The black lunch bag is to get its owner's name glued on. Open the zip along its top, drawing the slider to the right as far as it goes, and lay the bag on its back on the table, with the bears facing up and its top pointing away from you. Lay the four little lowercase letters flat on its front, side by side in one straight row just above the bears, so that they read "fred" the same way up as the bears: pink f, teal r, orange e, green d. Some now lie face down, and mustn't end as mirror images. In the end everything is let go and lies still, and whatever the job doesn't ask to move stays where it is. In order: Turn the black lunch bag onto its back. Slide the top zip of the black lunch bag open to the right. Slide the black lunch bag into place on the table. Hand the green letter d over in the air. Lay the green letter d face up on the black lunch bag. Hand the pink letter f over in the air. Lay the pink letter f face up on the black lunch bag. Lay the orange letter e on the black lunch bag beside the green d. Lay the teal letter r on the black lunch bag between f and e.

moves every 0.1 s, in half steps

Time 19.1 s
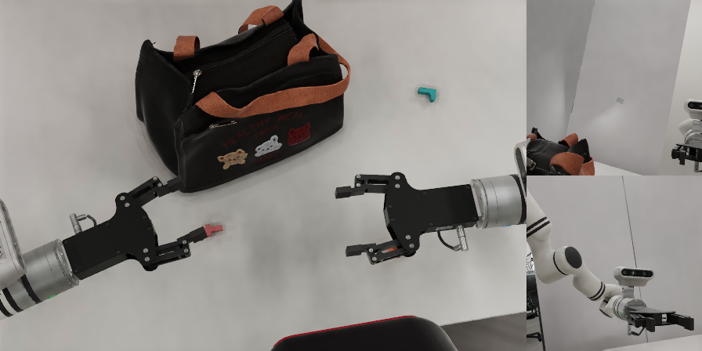C575 R523707292401499487487510599062e586679265 L481710297591500542541482411062e440676240

R500512522499506492500e498500502
R508542585496524475500e489498506
R526570653493546458500e481496513
R558578689490560452500e477494516
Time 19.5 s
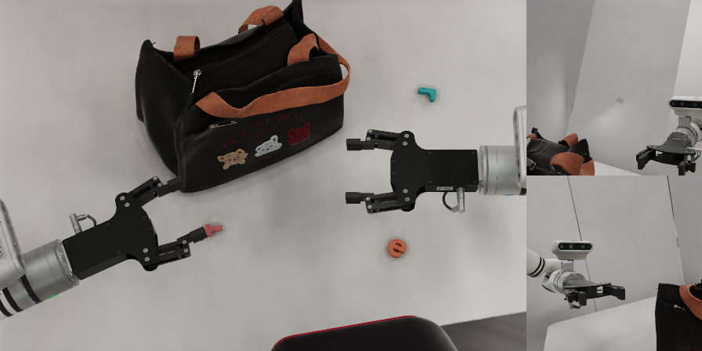C575 R528717314402520510513515598062e584678266 L481710297591500542541482411062e440676240

R580562679491562460500e479494515
R568536620492546474500e484496509
R528514548498520489500e491500503
R501504506
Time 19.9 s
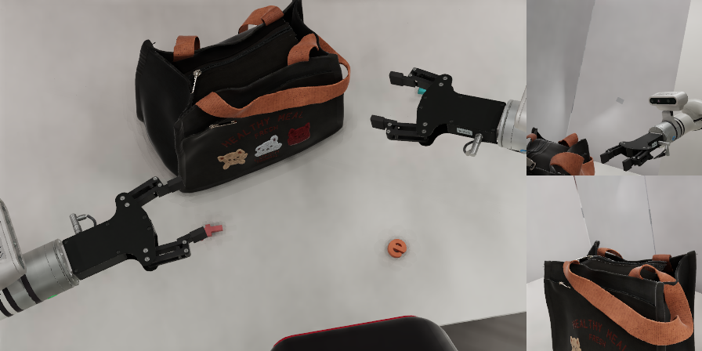C575 R539723335412535533540515590062e581678268 L481710297591500542541482411062e440676240

hold
hold
hold
R493508503500500500460 L499498506492494511460
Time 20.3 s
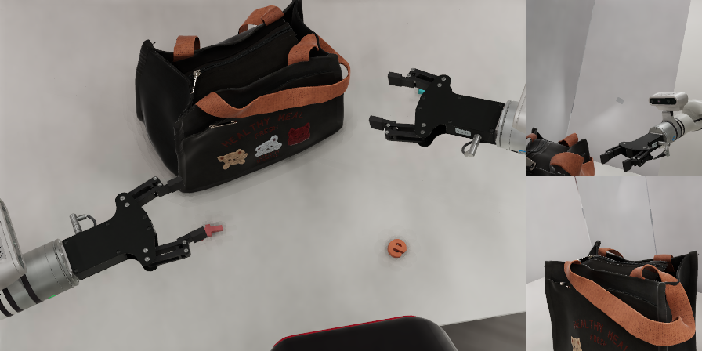C575 R538724335412535533540515590057e581678268 L480710297590503543543481412056e442677240

R489516504500500500460 L500496514482486523460
R485520505498498500471 L514488515482484523463
R484518507498498500490 L518488515480486521482
R486516510 L512488524479486525493e507526402
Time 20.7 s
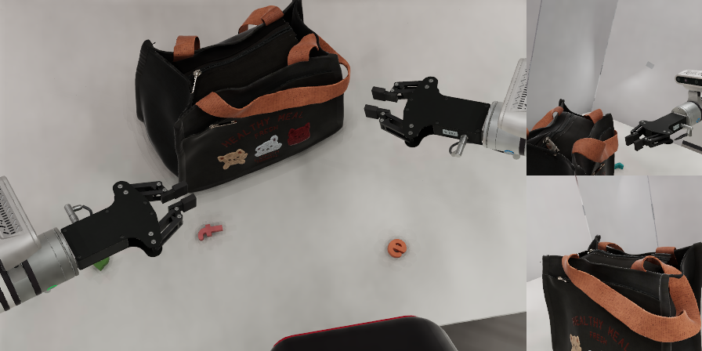C575 R535728336412535532539516591022e581677269 L481709301583526549555477420013e456683234

R486514508 L501484529481480525500e497518414
R484514507 L495484530484478524500
R484514507 L490490533483480526500
R484512507 L498490534483482527500
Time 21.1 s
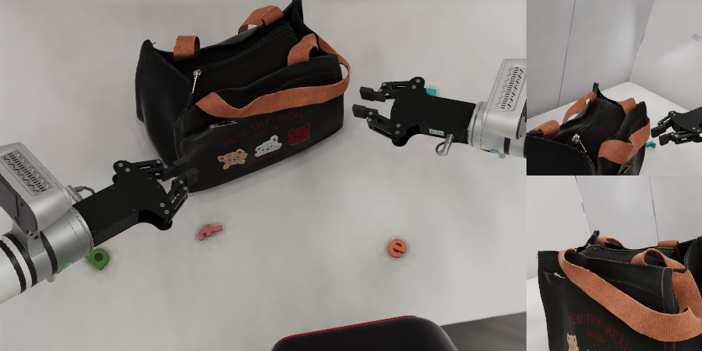C575 R532730337412535532539516591022e581677270 L481706307571545555568477431013e456685225

R486510508 L498488536483482527500
R484510507 L497486538483482527500
R484510507500500498500 L497488538483482527500e471488538
R486508508 L500490536485482528500e464484544
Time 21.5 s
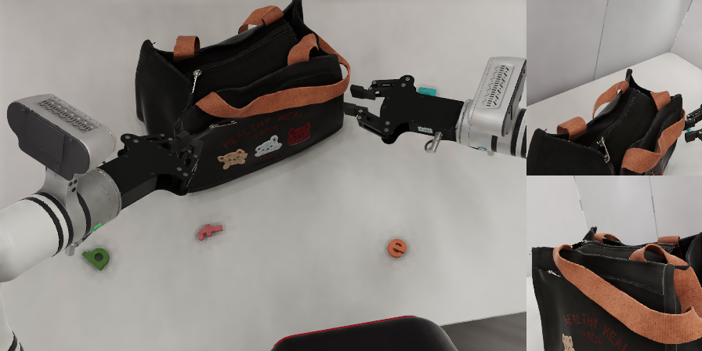C575 R529732338412535533540515590022e581676271 L481704315551566555582482446013e454683233

R483508505 L491492537487480530500
R483508505 L495492538485480530500
R484508507 L500494535485482530500e486464581
R488506508 L500500535485482528500e485460575
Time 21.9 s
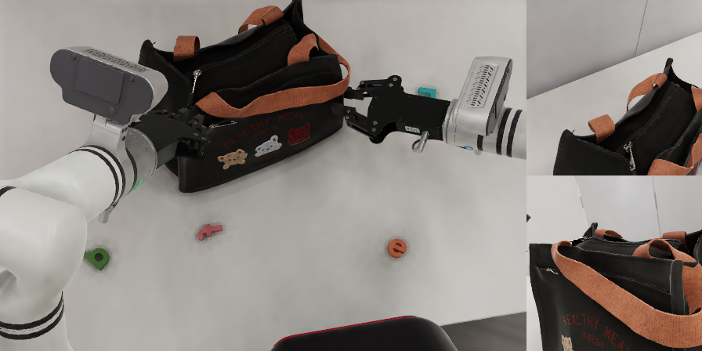C575 R525734339412536532539516591022e580675273 L481704321528581552592493461013e452678246

R490502508 L492506533487482528500
R495500507 L496502522493490519500
R499498504 L502504514493492515500
R501498504 L500512512491488515500e491470537
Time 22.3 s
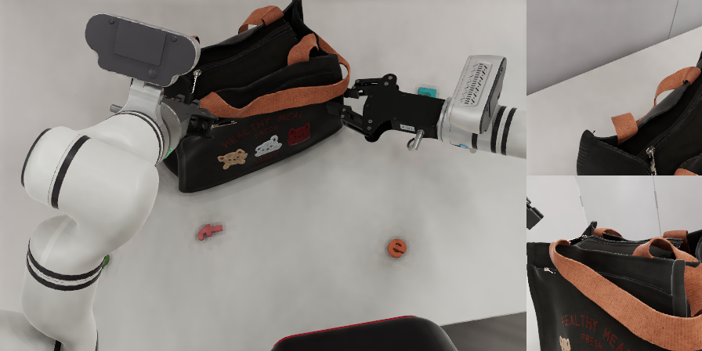C575 R524735340412536532539515591022e580675273 L480706325511587547596503471013e453672255

L504510513493490515500e487466538
L495504515496492513500
L498504512496492511500
L499506508496492511500
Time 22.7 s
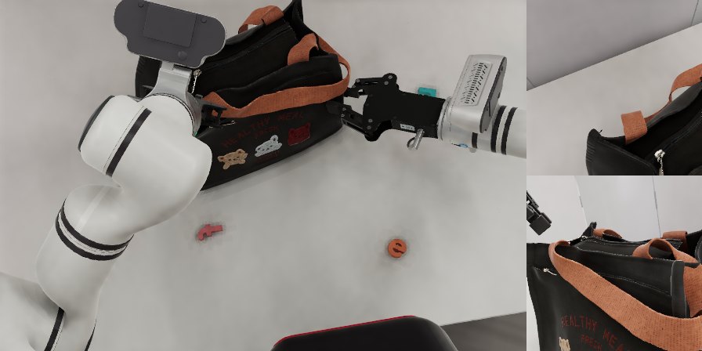C575 R524735340412536532539515591022e580675273 L479707328500590544597511477013e453667261

L503508507494492511500e497470528
L503508507494492511500e493464531
L498502510496494511500
L499500506499496506500
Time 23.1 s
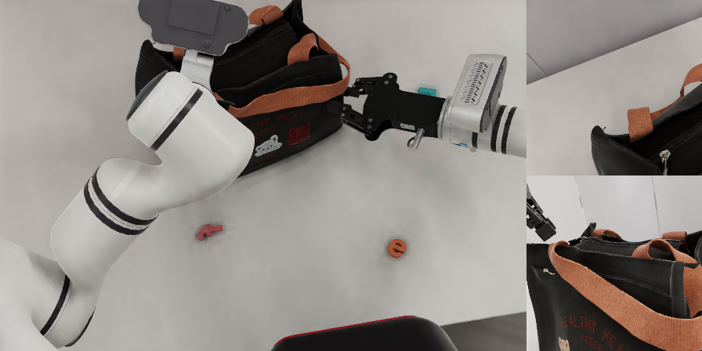C575 R524735340412536532539515591022e580674273 L480709329492591540597517482013e454662266

hold
hold
hold
hold
R500500500500500498478
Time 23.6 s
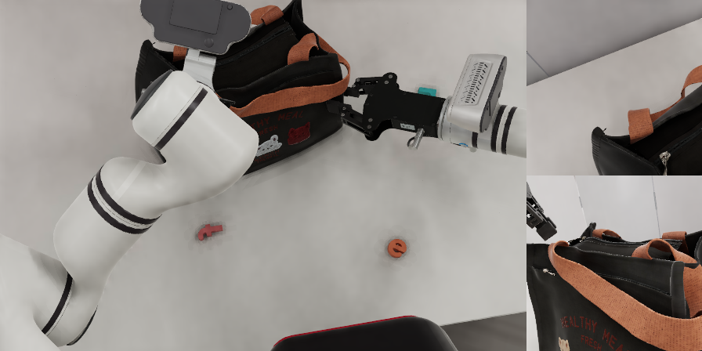C575 R524735340413536533540515591017e580674273 L480709329491591541597517482013e454662266

R500500500500500498478
R497502495498498500488
R497502495498498500489
R502500500500500498489
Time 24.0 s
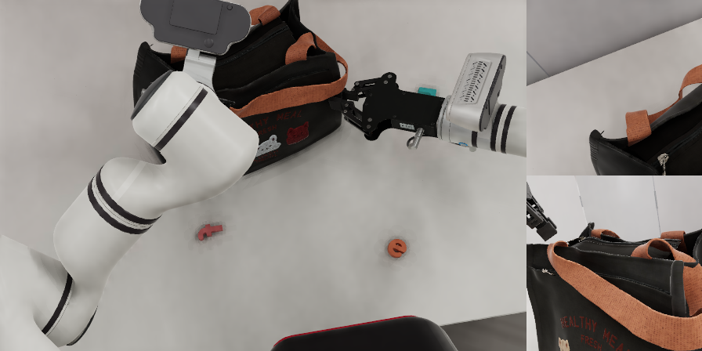C575 R524734340412536532539515591011e580674273 L480709329491591541597517482013e454662266

R502500500500500500490
hold
hold
R504500503
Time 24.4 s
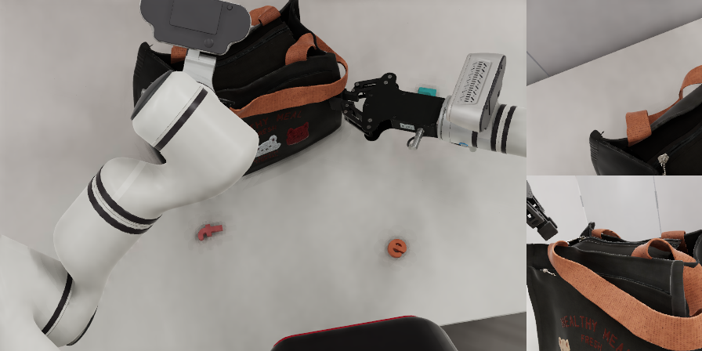C575 R524735340412536532539516591010e580674273 L480709329491591541597517482013e454662266

hold
hold
hold
L502506511
L501512518
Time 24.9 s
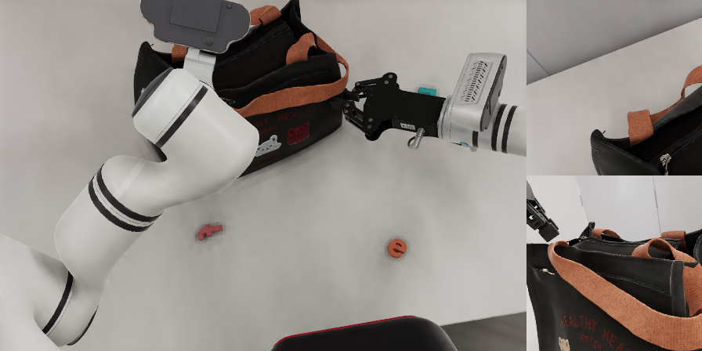C575 R524735340412536532539516591010e580674274 L479710330491591540597517483013e454661267

L504512523500498500500
L503508519e487476516
L505506515e481476515
L502504511
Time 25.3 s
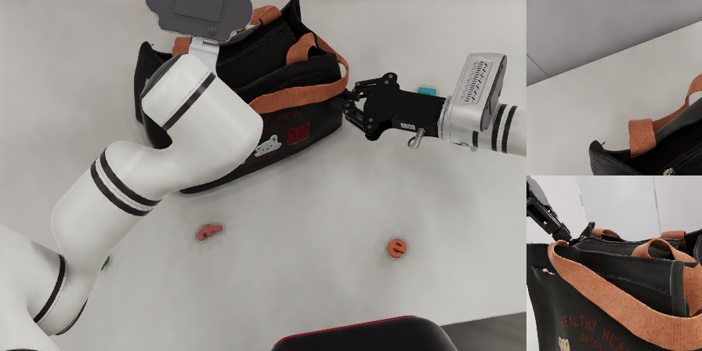C575 R524735340412536532539515591010e581674274 L480712333490591540597518484012e453659268

L500506510
L501508508
L501510508
L501508506e491490505
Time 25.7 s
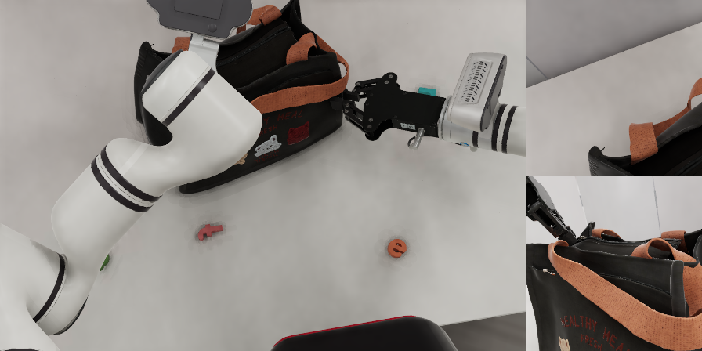C575 R524735340412536532539515591010e581674274 L480714334490591540597518484012e452658269

L501504504e491488506
L499498504
hold
hold
hold
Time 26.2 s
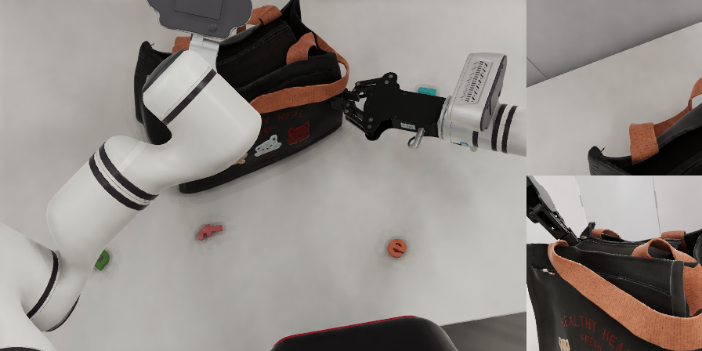C575 R524735340412536532539515591010e581674274 L480714335490591540597518484012e451657269

L502500502500500500487
L500500502500500500487
L500500500500500500495
hold
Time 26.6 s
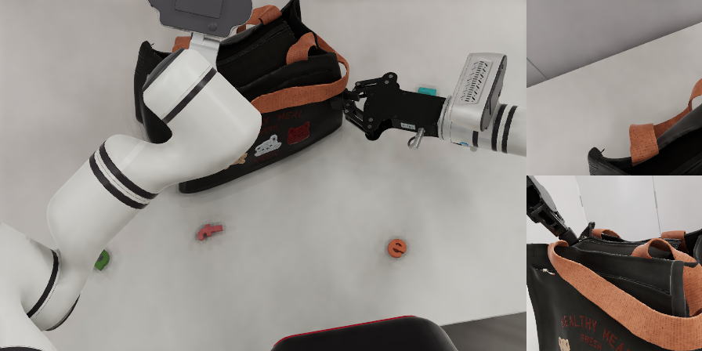C575 R524735340412536532539515591010e581674274 L480714335490591540597518484002e452657269

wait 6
L509500506
L519500509
L535500518
L546502524
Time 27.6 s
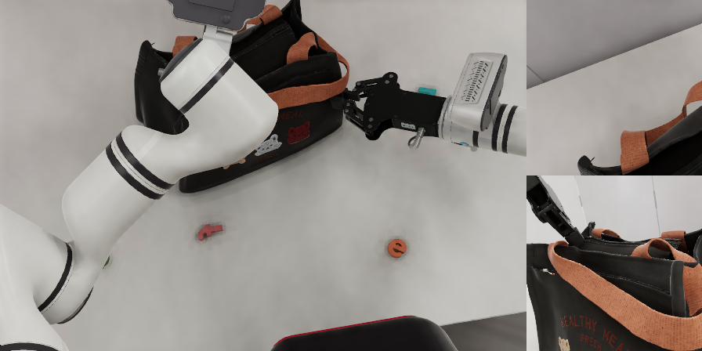C575 R524735340412536532539515591010e581674274 L482714336490591540597518484002e454656271

L559502533
L567502536
L546500524
L543500522e534470514
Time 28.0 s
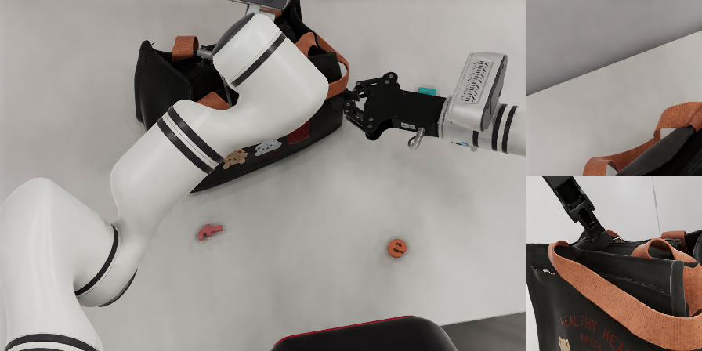C575 R524735340412536532539516591010e581674274 L493715343490591540597518484002e465650274

L548500525e540464515
L548500525
L532498514
L527498511
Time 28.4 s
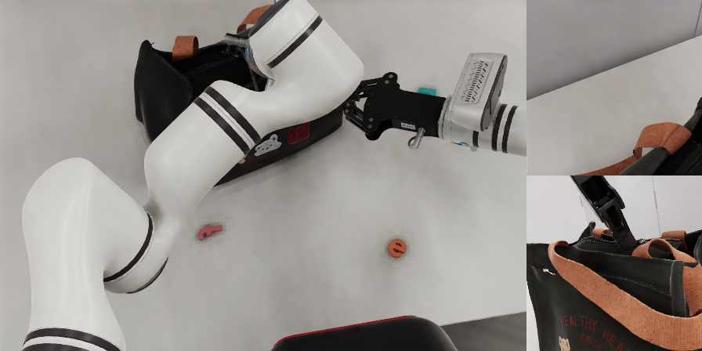C575 R524735340412536532539516591010e581674274 L499715347489591540597518484002e472645276

L528500513
L530500513
L525498510
L521498508
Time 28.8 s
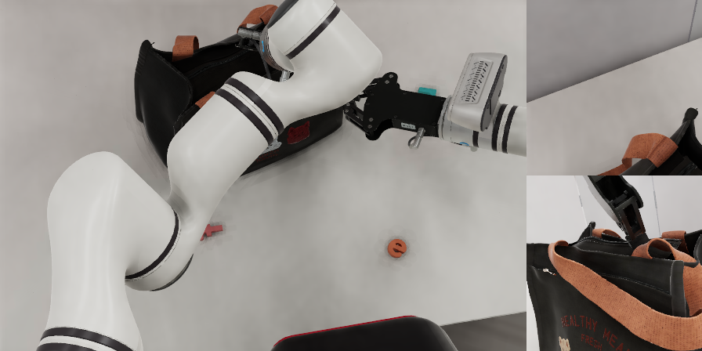C575 R524735340412536532539516591010e581674274 L503715349489591540597518484002e477642277

L515498505e508482503
L515498505e508482503
L517498507
L519498507
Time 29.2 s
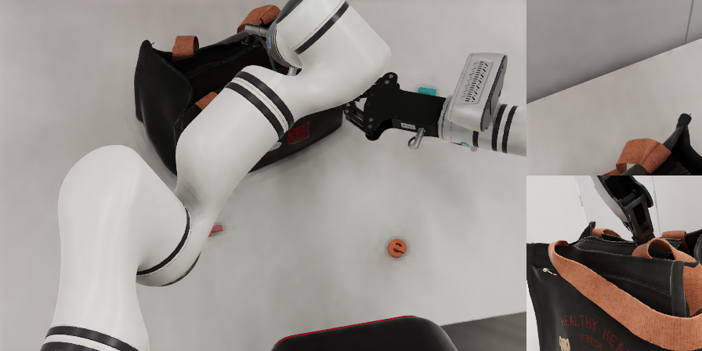C575 R524735340412536532539515591010e581674274 L505715350489591539597518484002e479639277

L519498507
L515498505
L512498502
L510498502
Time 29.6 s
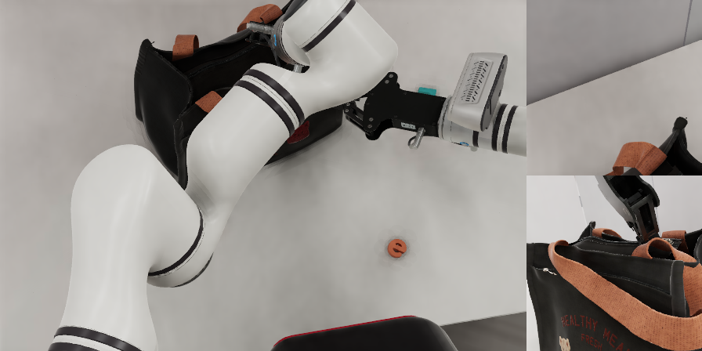C575 R524735340412536532539515591010e581674274 L506715350489591540597519484002e481638277

L510500502
L510500502
L510500502
L508498501
L508498501
L508498501
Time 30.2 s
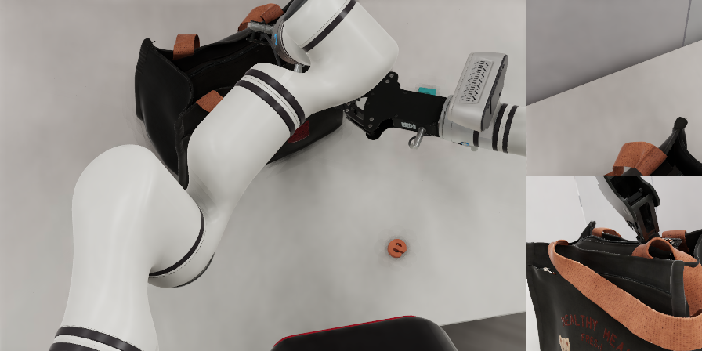C575 R524735340412536532540515591010e581674274 L506715350489591540597518484002e482638277

L506500501
L504500499
hold
hold
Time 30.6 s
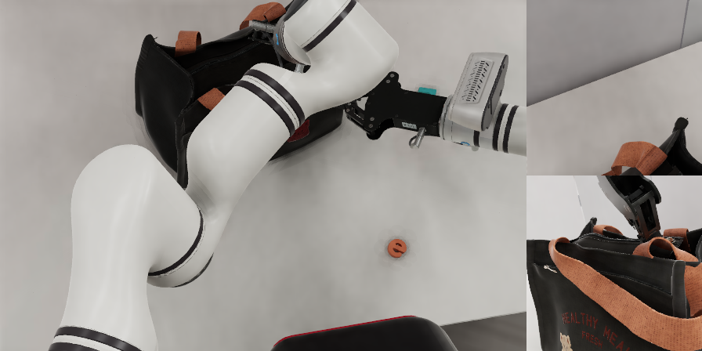C575 R525735340413536532540515591010e581674274 L507715351490591540597518484002e481638277

hold
hold
L500502498500500500514
L500502498500500500509
R496500497 L498502498500500502505
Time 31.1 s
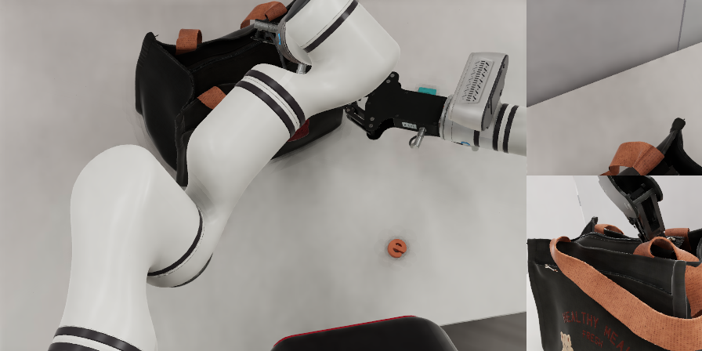C575 R525735340413536532540515590009e581674274 L508715351491591541597517484010e481638277

R496500497 L494504497
R496498497 L494504497
L494502499
L494496497
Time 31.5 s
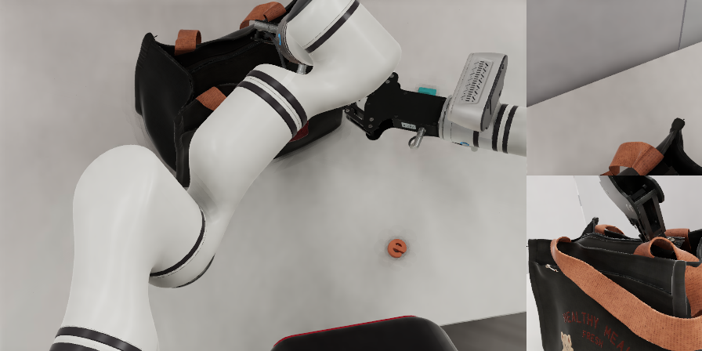C575 R524735340412536532539515591009e580674273 L507715350490591540597518484009e481638277

L497490495
L500464490
R501496504 L502438486
R503488507 L488436474498502500500
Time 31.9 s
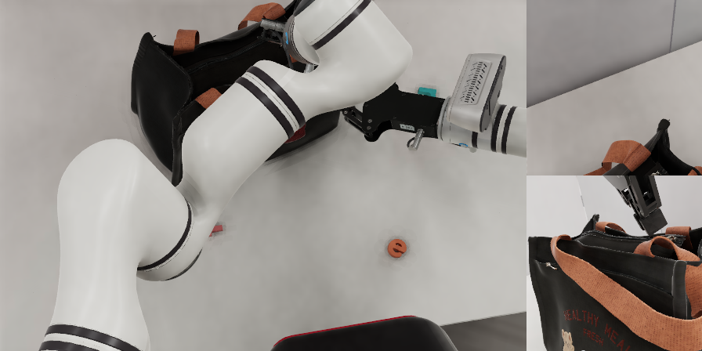C575 R524734340412536532539516591009e580675273 L510707347492591540597517482009e478637278

R503480505 L466444462496504501500
R502486500 L461464469493502503500
R499488496488500500491 L457472466495502503500
R499486494476502500491 L457468456495504503500
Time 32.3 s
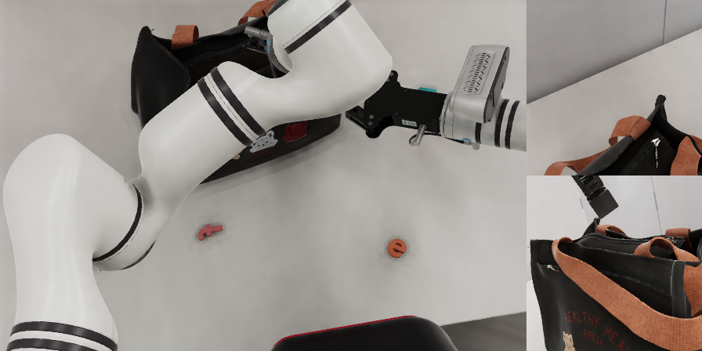C575 R524731339412538529539522589009e577675272 L505699339494593537596516476009e469637279

R499484496480500500491 L451474455495502503500e447500503
R497486491479500502491 L447480454496502501500
R500484490475502502491 L444486450495504503500
R499484492478502500491 L440488449495502503500
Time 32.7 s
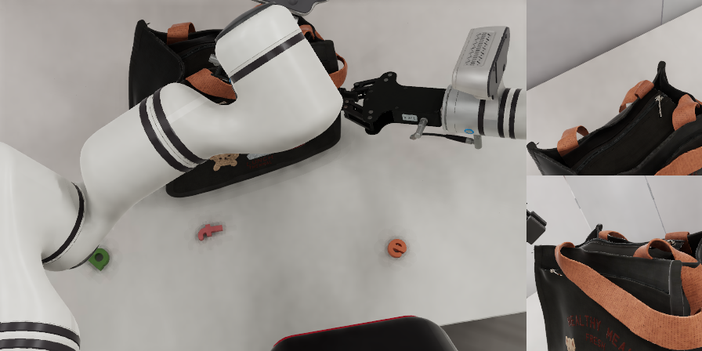C575 R523728337412541523539538584009e576675273 L498695328496594535595515471009e458639279

R496486489478500500491 L442494451496502501500
R494486487476500498492 L438502450496502501500
R498484489476502498492 L434506448495502503500
R499490494488502500492 L457504470
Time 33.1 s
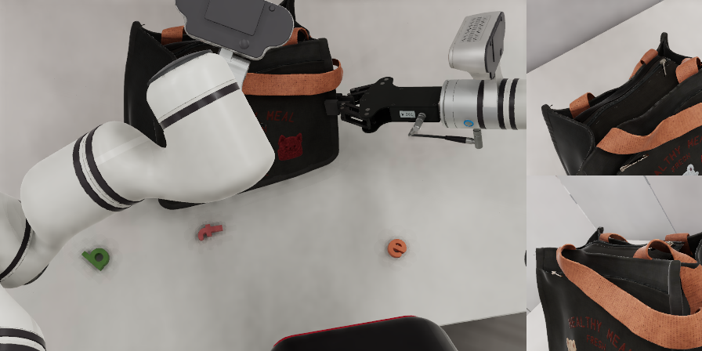C575 R521725334412544516540552576009e574674274 L488696317497595532593514467009e448643276

R497492491488500500492 L456508474496500501500e453490490
R498490489480502499492 L450510463496504501500e436492481
R496486487476502498492e502500500 L433512454495502503500
R499490494486502498492e507502497 L454508472
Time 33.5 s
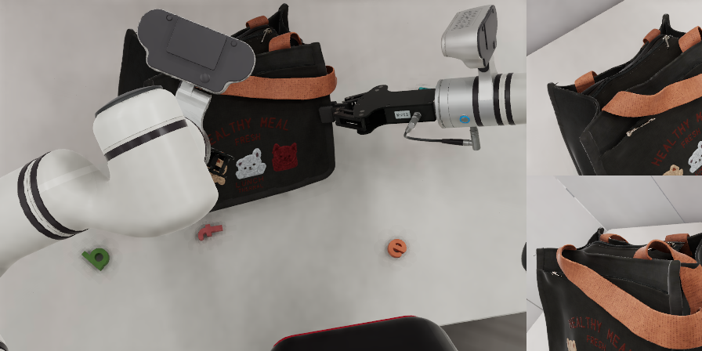C575 R519723330412547510540562568008e573673275 L481698309498596529592513464009e438643272

R503490496488504498492 L454514474498500502500
R501490492480506497492 L447518464498504502500e437494467
R495490485476502498492 L437522454496504501500e424490456
R495492491486500498492 L454512476
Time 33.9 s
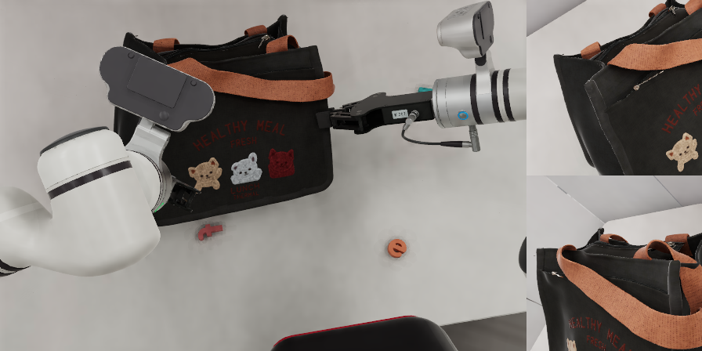C575 R518721327413549505542570557008e572673275 L472701301500596527591511460009e427644265

R499494494487502496492 L453518478498500502500
R498492489480504497492 L451524469498504502500
R495492485478504496492 L438530459496502501500
R497494493488502498492 L459518477e463498459
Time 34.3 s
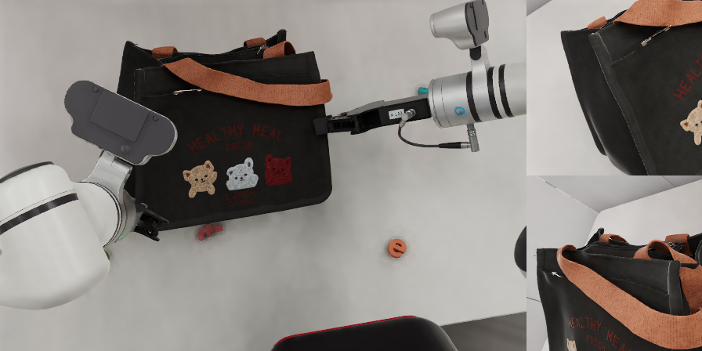C575 R518720325414551500545576547008e571672276 L465706295501597525589510456009e420646257

R497496493486502498492 L457524478498500502500e465500457
R496496487477504494492 L452532473498504502500
R498496489477504494492e505498505 L441540467495502503500
R496500489477504494492e510498504 L446544474496504501500
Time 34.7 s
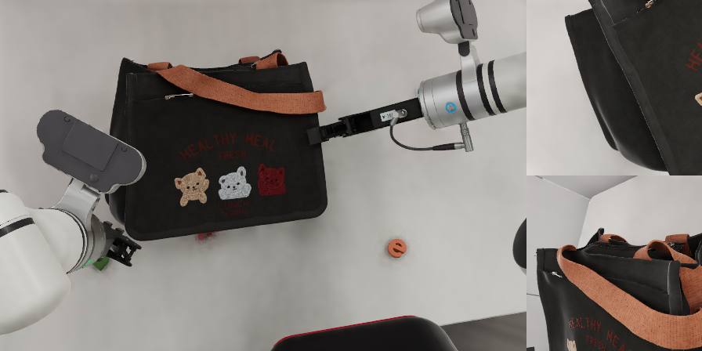C575 R515720321416553492548581533008e571671278 L457713289503598522587508451009e412648245

R500502490475508494492 L447552479496504501500
R499504494481506493492 L452548482498502502500
R497508491479504492492 L456550486498502502500
R498512489473506491492 L455558488496504501500
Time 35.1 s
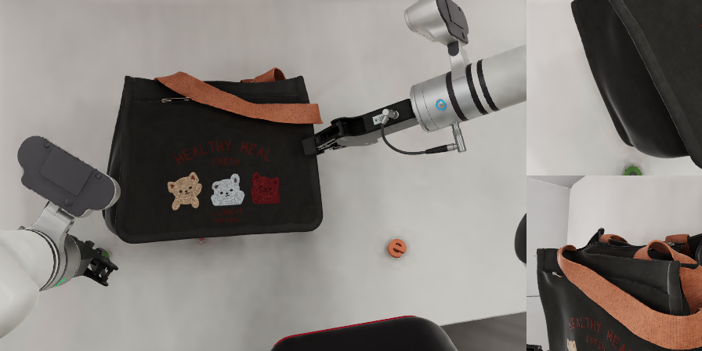C575 R514721317418555485553583516008e571670279 L450723285505598519585506447009e409650233

R501510496479506492492 L461550491496502501500e501520462
R500514500479506490492 L463552493496504501500e506522468
R500518500476506488492 L467556494496506501500
R504514503481506491492 L471546493496504501500
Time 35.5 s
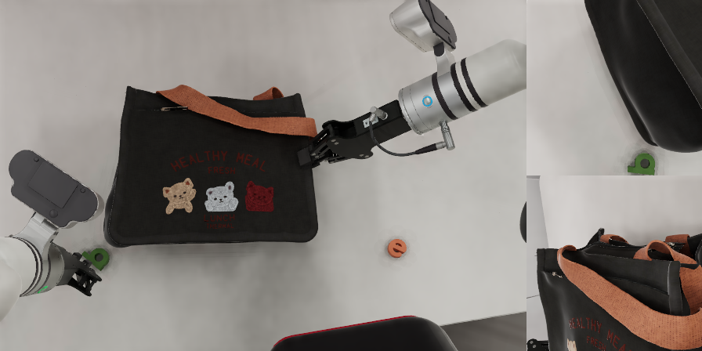C575 R513724315421557478558581501008e572667283 L445733284506599516582504443009e409654227

R505510509495504495492 L476538498496504499500
R505512509 L476536500496504501500
R505512507 L480532497
R505510507 L484526499498504502500
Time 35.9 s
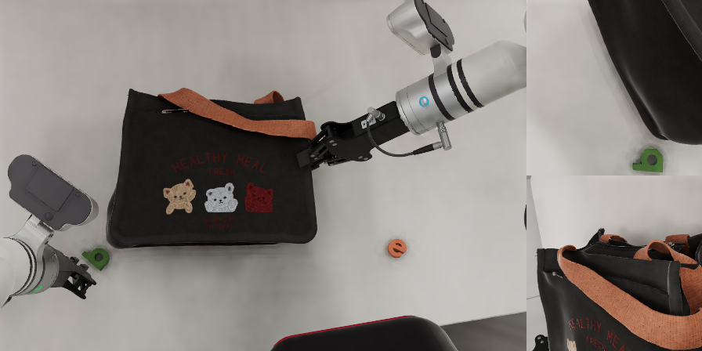C575 R513727315422558477560580498008e572665284 L442740283508599513580502440009e410655226

R506506509 L484518499
R505504509 L486514498
R505504509 L486514498498502502500
R505504507 L484514497
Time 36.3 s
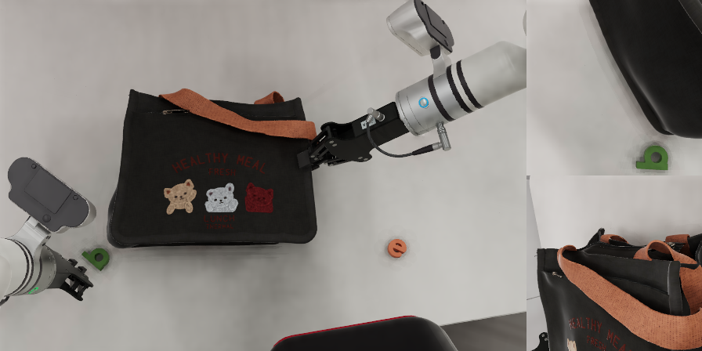C575 R513728315422558477560580498008e573665284 L441743283509599512579501439009e410656226

R505504507 L486512500498502502500
R505504509 L488512500498504502500
R505506509 L486512500
R506506509 L490510500498502502500e506508499
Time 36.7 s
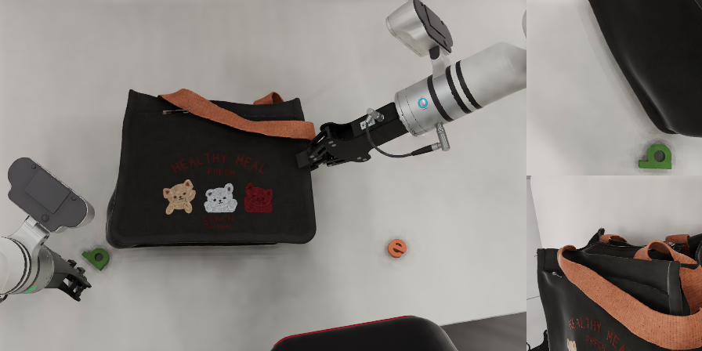C575 R513728315421557476559581498008e573665285 L440745283509599511578500437009e411656226

R507504507 L490506500
R507504507 L490502498
R507506507e512500500 L486502498
R507506505e512500502 L486502498
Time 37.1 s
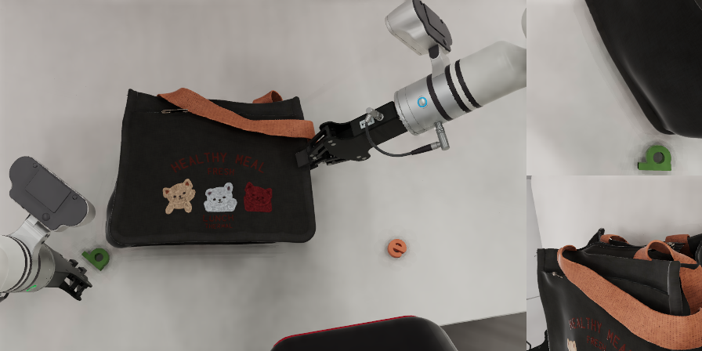C575 R513728315421557477559581498008e574665285 L440746283510599510578499437009e411657226

R507504505 L488502498
R505504505 L490500498
R502504500 L494500499
L496500499
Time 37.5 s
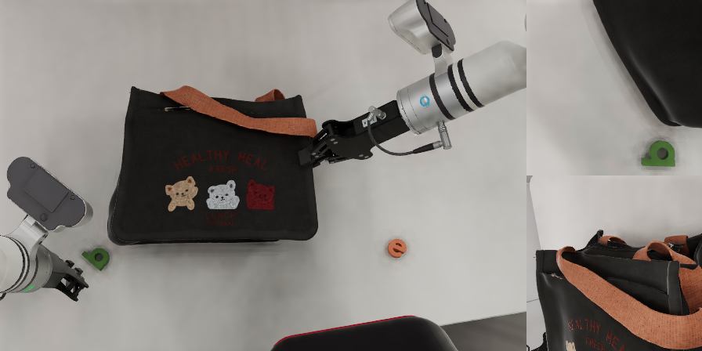C575 R514728316421558478560580498008e574665285 L439746283509599510578500437009e411657226

hold
hold
L510518514500502500536
L518532525500502500536
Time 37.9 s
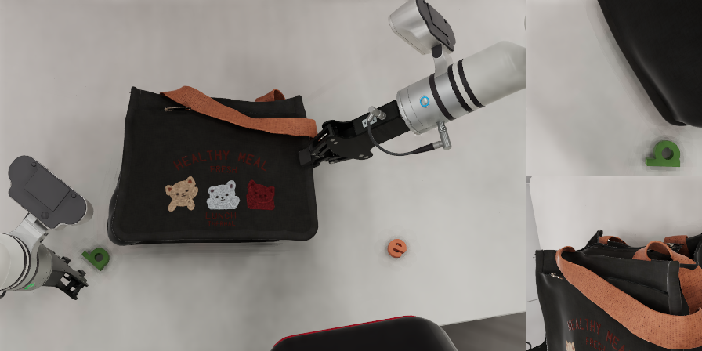C575 R514728316422558478560580498008e574665285 L439748284508599510578500437030e412658228

L527532531502504498524
L521518522502502498506
L514518513
L512520510
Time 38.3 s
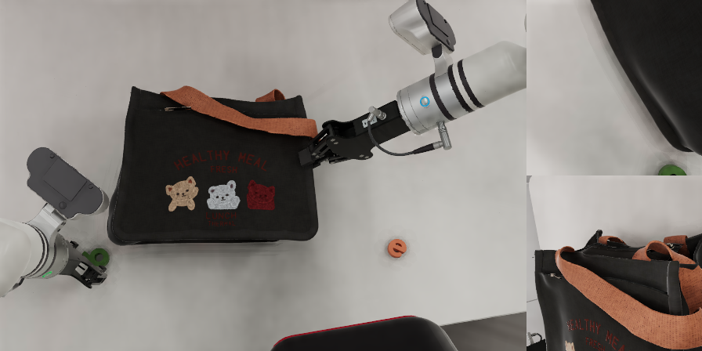C575 R514728316422558478560580498008e574665285 L442753288508599510578500437044e415661231

L512520510
L510516510502504498500
L509514508
L507512505
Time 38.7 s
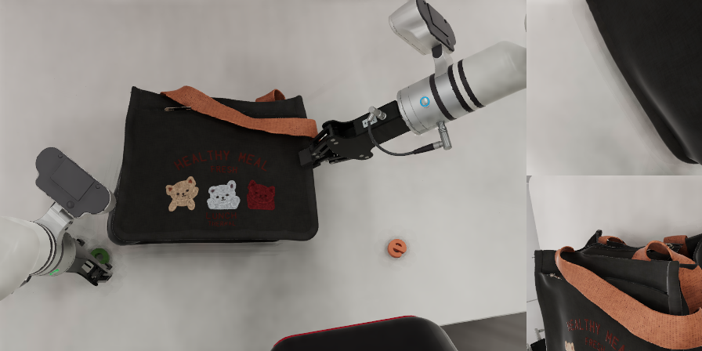C575 R514728316422558478560580498008e574665285 L443756289509599510577500436044e417663232

L507512505
L507510505
L507512505
L506508503
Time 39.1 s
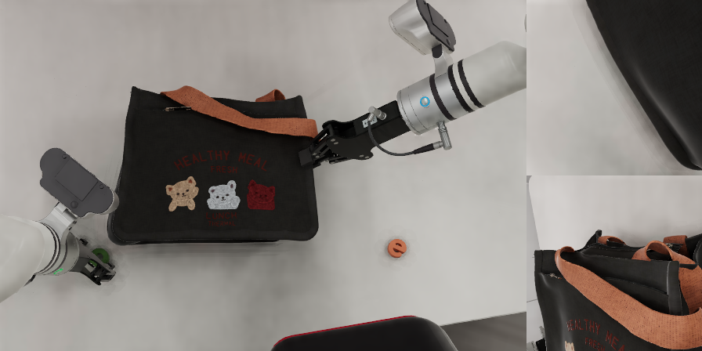C575 R514728316422558478560580498008e574665285 L443759289509599510577500436044e418664233

L504502503
L504500503
L504500503
L504500503
L504500503
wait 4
R500500500500500500514
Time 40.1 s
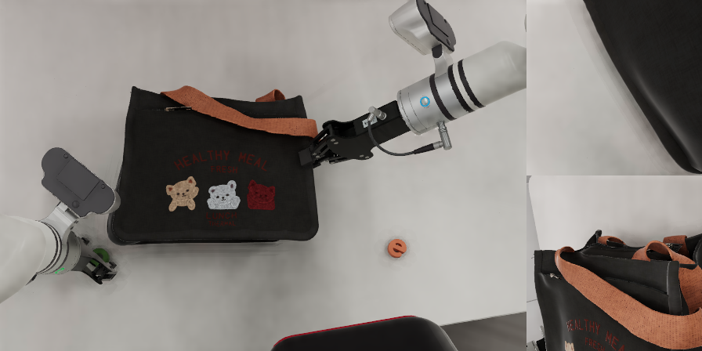C575 R514728316422558478560580498008e574665285 L444759290509599511577500436044e418664233

R500500500500500500514
R498498500500500502512
R494492499
R496492501
